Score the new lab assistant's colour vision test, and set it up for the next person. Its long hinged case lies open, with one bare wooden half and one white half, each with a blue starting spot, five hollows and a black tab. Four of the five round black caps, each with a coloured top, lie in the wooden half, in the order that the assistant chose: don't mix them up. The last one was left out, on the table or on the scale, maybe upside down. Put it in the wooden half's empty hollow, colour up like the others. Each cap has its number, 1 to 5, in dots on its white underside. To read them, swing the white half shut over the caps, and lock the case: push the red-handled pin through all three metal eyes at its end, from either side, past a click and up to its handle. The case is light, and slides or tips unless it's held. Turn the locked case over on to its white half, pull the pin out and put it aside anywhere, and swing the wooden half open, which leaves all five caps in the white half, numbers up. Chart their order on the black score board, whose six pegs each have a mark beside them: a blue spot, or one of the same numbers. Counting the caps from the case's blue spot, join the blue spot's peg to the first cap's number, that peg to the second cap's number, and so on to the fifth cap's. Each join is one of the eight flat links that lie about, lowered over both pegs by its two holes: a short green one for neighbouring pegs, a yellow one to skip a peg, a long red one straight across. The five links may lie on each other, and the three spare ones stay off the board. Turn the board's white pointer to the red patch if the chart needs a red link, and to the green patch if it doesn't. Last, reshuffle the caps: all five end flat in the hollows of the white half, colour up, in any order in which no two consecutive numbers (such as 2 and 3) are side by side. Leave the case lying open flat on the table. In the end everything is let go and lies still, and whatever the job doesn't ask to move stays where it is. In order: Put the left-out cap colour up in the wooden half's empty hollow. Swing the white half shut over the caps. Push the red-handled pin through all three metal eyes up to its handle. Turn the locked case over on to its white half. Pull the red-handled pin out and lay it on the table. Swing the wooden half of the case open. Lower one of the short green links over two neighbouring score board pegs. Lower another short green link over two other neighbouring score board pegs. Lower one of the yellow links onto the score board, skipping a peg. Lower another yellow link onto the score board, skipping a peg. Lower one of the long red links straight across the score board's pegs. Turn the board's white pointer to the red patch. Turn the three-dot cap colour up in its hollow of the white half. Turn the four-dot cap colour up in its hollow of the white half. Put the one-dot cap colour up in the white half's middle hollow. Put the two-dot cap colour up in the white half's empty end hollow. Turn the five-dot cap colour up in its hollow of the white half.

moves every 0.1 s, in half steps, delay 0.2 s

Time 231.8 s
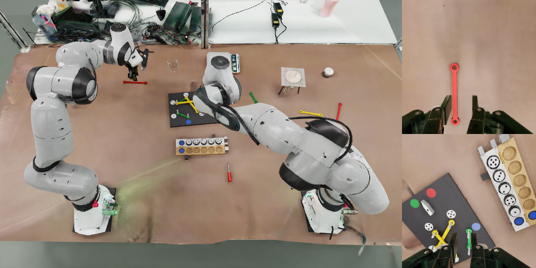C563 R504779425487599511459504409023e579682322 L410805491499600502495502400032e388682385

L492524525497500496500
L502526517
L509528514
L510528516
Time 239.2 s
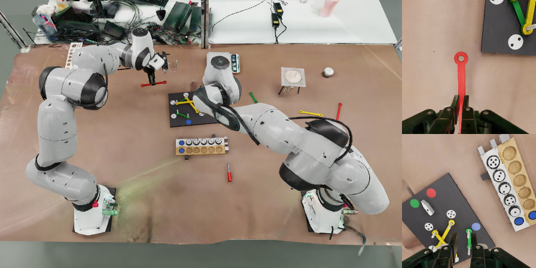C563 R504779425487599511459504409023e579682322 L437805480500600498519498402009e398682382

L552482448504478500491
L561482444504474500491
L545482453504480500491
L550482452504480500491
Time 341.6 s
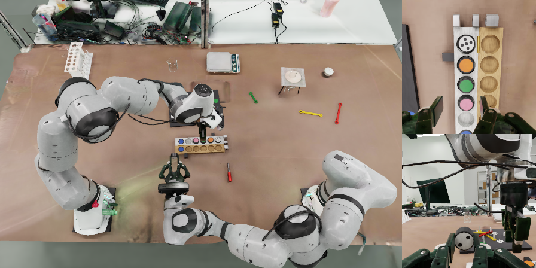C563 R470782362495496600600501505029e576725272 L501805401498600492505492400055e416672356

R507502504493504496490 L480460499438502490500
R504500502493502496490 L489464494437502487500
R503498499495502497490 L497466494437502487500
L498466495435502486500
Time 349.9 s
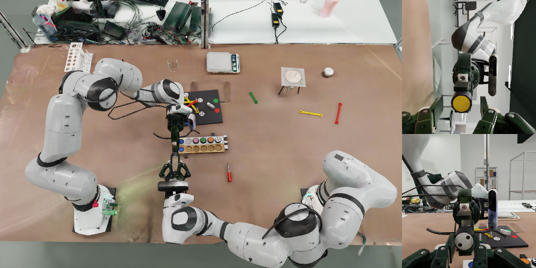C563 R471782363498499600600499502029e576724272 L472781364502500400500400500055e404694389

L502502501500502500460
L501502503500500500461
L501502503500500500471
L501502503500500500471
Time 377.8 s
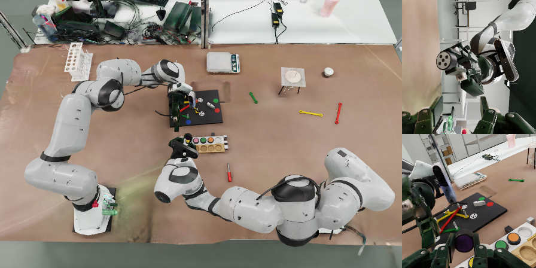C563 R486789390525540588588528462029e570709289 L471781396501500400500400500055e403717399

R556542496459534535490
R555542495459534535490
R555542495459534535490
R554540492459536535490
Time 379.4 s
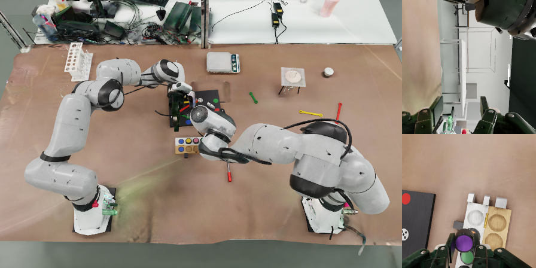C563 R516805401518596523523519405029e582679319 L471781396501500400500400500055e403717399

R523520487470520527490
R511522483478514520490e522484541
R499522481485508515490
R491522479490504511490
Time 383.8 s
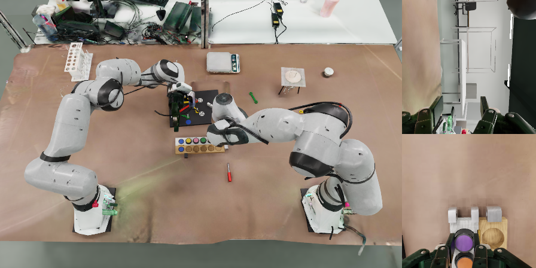C563 R523818401501600500504499400029e584678332 L471781396502500400500400500055e402717399

hold
hold
hold
hold
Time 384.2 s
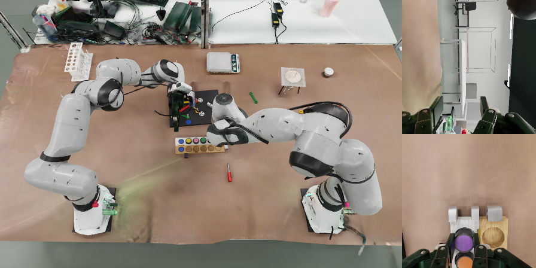C563 R522818401501600500504500400029e584678332 L471781396502500400500400500055e402717399

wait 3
R500502500
R500504500
R500506500
R500504500500500500527
R500502500500500500527
R500500500500500500527
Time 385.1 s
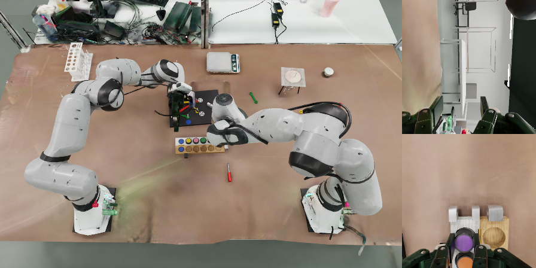C563 R522819401501600500504500400029e584678332 L471781396502500400500400500055e402717399

R500500500500500500521
R500500500500500500508
hold
hold
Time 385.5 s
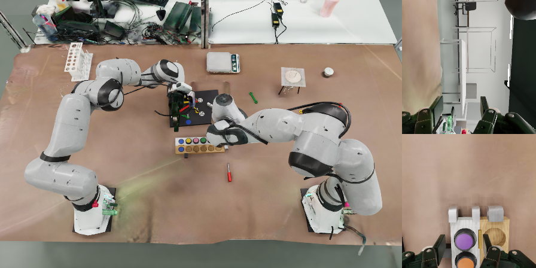C563 R522819401501600500504500400056e583678332 L471781396502500400500400500055e402717399

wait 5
R500472500
R500446500
R500398500
R503356495
R508324484
R511360474
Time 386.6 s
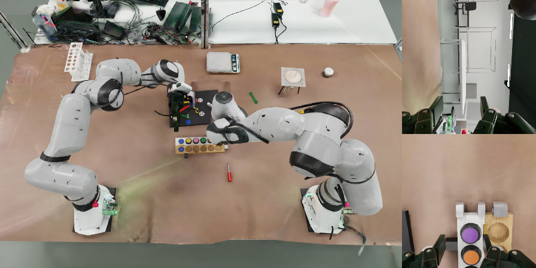C563 R521814403500600502506502400056e585677331 L471781396502500400500400500055e402717399

R517362473494504499500
R522410475496504495500
R525446479498504495500
R524472481498504495500
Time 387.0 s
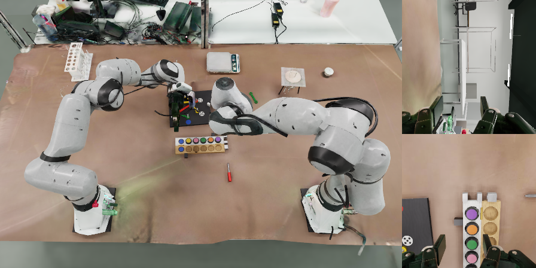C563 R519793403498600501507501400056e595669330 L471781396502500400500400500055e402717399

R523488482499506493500
R524492483499506493500
R524492483499506493500
R522492484498504495500
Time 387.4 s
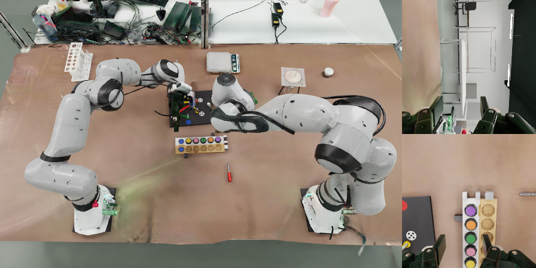C563 R519789403498600501507501400056e599667330 L471781396501500400500400500055e402717399

R516492486
R510492489
R505494496
R501496498
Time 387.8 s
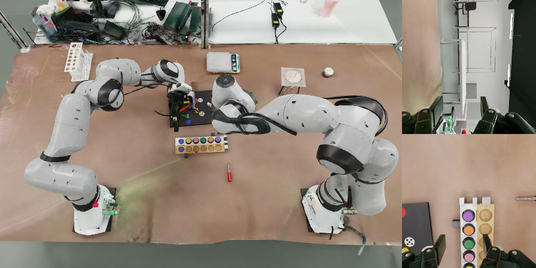C563 R522789401501600501505501400056e600666329 L471781396502500400500400500055e402717399

hold
hold
R498502504
R498502504
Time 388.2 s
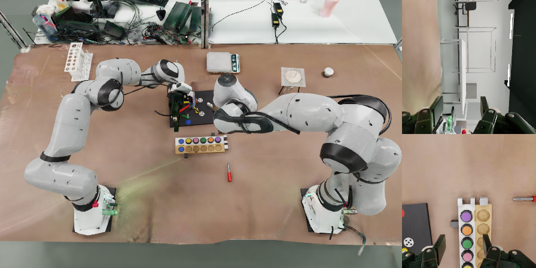C563 R522788401500600500505500400056e602665330 L471781396501500400500400500055e402717399

R498502504
R498502504
R498502504
R498502504
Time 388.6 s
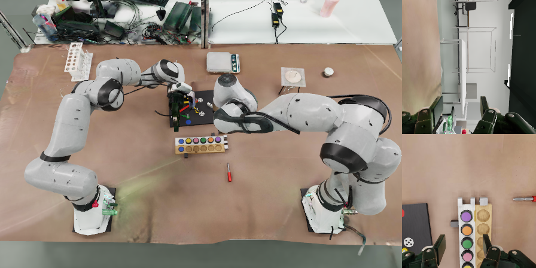C563 R522788401500600500505500400056e602665330 L471781396501500400500400500055e402717399

R498502504
R498502504
R498502504
R498502504
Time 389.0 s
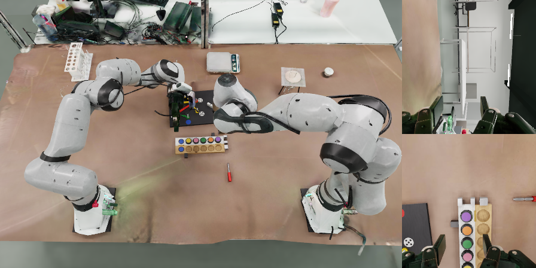C563 R522788401500600500505500400056e602665330 L471781396501500400500400500055e402717399

R498502504
R498502504
R498502504
R498502504
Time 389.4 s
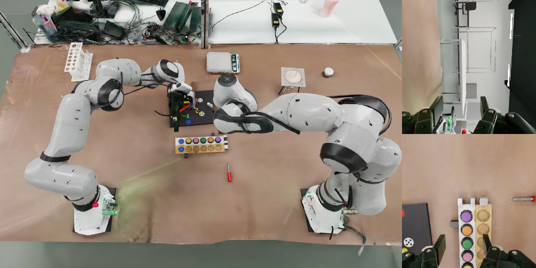C563 R522788401500600500505500400056e602665330 L471781396501500400500400500055e402717399

R498502504
R498502504
R498502504
done
